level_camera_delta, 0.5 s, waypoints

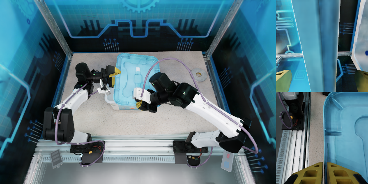R 0 658 303, -73 68 3, 1 -4 100, 2. L -101 654 469, 100 0 5, 0 100 4, 74. Camera 959, 0 87 50, 100 0 0

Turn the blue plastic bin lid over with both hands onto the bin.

R500500500500500500498 L511502501496506501501
